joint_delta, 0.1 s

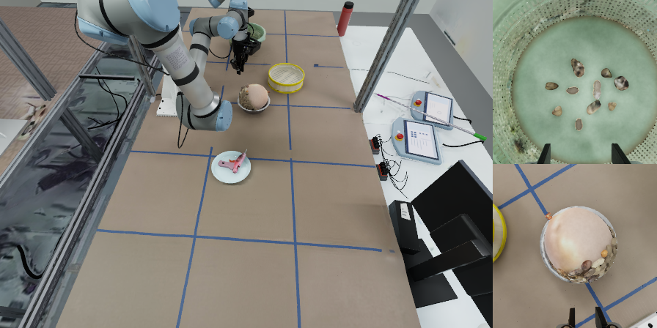R joints 22 -37 107 -119 105 105, 322 8 211, 0 0 -100, -51 -86 0, 27. L joints -44 -61 -109 -138 -119 -17, 273 651 78, 0 0 -100, -65 -76 0, 71. Camera 422 -1139 995, -3 58 -82, 100 6 0

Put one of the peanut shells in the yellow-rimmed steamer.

R500500500500500500501 L505496506495503496501
